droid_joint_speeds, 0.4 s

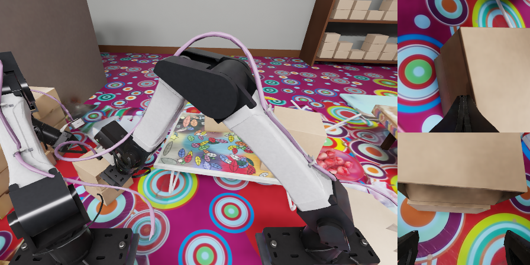R joints 64 139 80 9 14 -4, 275 245 151, 48 46 -75, 83 -51 22, 72. L joints 40 154 114 -74 38 85, 371 410 155, 15 -68 -72, -63 -63 46, 0. Camera -183 11 623, 82 -3 -57, -2 -100 2

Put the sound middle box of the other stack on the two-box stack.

[-0.34, -0.98, -0.76, -0.10, -0.35, 0.05, 0.33, -0.40, -0.82, -0.67, 0.30, 0.11, -0.18, 0.83]
